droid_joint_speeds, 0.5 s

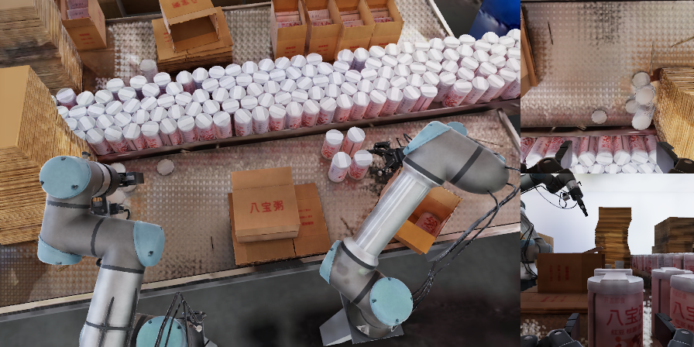R joints 39 -40 82 -45 -50 2, 500 -432 72, 1 100 -3, 100 -1 0, 79. L joints 72 -125 113 -102 -82 -15, 372 360 404, 43 0 -90, 2 100 1, 87. Camera -116 70 1254, 47 -8 -88, -16 -99 0

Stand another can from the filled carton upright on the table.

[0.09, -0.59, -0.13, -0.14, -0.49, 0.56, 0.10, 0.00, 0.00, 0.00, 0.00, 0.00, 0.00, 0.00]
